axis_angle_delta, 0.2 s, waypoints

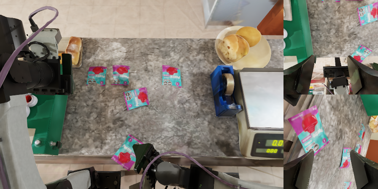R 98 55 103, 21 82 -53, 57 33 75, 70. L 271 274 325, 49 -3 -87, -4 -100 1, 63. Camera 60 40 800, 36 1 -93, 1 -100 -1

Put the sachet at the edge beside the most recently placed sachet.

right position: -3.9 1.5 -3.0; rotation: 0.03 -0.51 0.86 15.8; gripper: 7.0
left position: 0.5 0.7 0.6; rotation: 0.47 -0.32 0.82 2.9; gripper: 6.4
